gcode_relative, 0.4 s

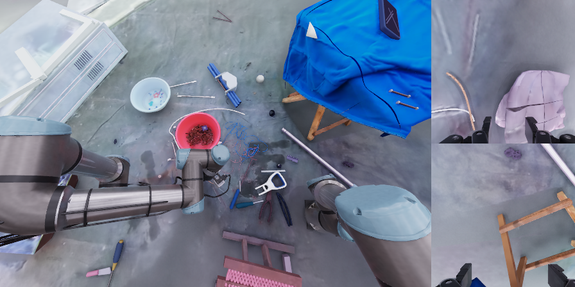R 380 -741 411, 48 3 -87, -3 100 2, 88. L 124 122 74, -32 34 -89, -61 65 47, 43. Camera 106 7 870, 28 6 -96, 8 -100 -4

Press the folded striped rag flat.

T2 G91 G1 X-7.8 Y19.0 Z58.3 A-6.4 B-6.1 C0.3 S87.3
